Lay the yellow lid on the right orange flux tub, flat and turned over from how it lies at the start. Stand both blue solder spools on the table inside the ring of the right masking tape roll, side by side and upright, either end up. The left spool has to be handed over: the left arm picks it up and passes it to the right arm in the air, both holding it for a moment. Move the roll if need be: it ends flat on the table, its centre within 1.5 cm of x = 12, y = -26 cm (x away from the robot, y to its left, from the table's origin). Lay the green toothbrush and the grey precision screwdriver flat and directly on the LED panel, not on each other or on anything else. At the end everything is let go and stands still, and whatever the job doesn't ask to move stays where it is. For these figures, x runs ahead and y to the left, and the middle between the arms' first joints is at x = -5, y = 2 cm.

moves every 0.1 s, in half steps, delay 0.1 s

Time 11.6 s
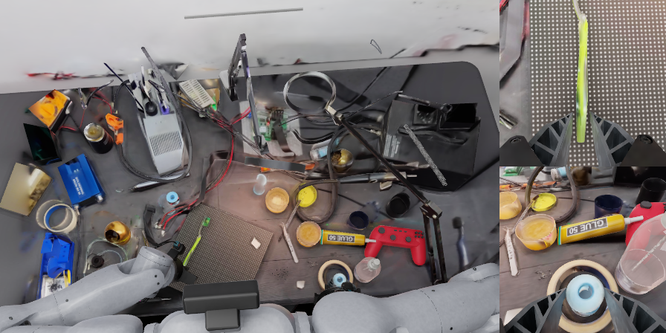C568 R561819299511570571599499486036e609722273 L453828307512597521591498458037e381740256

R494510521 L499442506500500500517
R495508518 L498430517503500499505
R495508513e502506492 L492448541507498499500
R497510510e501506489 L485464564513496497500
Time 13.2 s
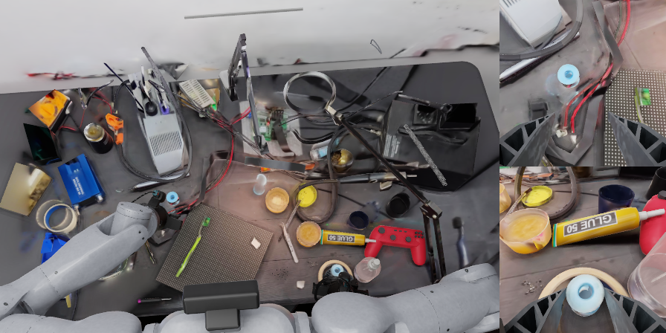C568 R561828306510569571599499486036e607727274 L444814344514590541595500469054e381737264

R496502503 L497510537508496497500
R496502503 L499512533505496498500
L499510524504496497500e503500515
L499508520e503496513
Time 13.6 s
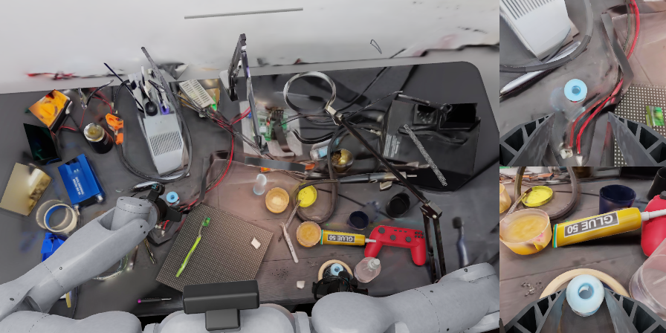C568 R561828307510569571599499486036e607727274 L443816351514588545596500471054e382738266

Re504502488 L496506516504498500500
R499502502e502502487 L499504515
R505504494 L502504510
R502502496 L501504512
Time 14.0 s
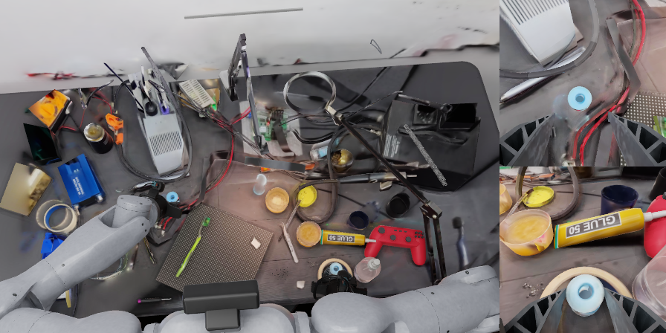C568 R561828307510569571599500486036e607727273 L443817353513587547596500472054e383739268

L501504512503498499500
L501504512
L501502507
hold
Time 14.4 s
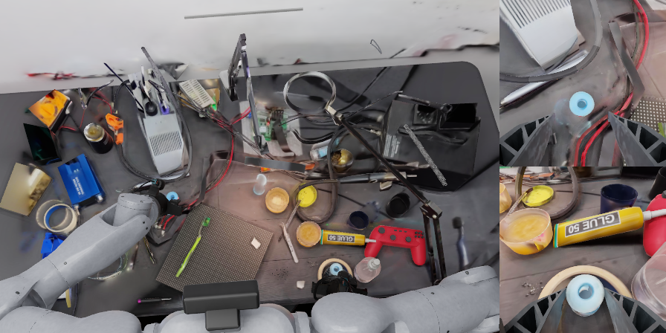C568 R560828307510569571599500486036e607727273 L443818355513587548596500473054e384739269

hold
hold
hold
R500500500500500500514 L502508505
R500500500500500500511 L503518511
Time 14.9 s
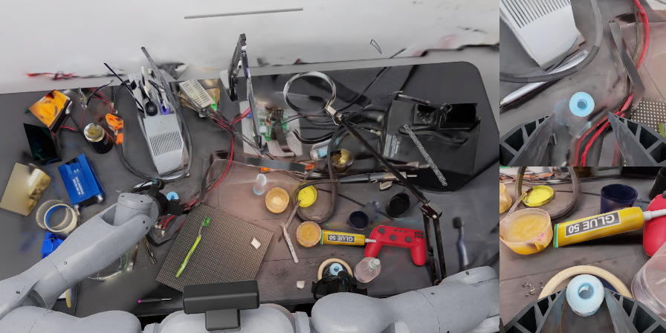C568 R560828307510569571599500487036e608727272 L443818355513587548596500473054e384740269

R498470504500502500509 L503522511
R494444508 L503518511
R495444511 L503512508
R491456518 L504516509
